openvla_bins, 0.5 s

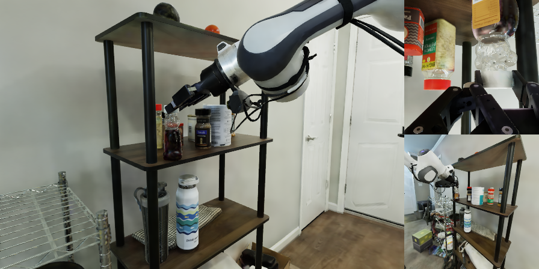R -75 -70 605, -80 46 40, -37 15 -92, 40. Camera 514, 0 -99 -16

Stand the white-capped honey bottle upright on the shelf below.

137 116 123 128 128 128 0
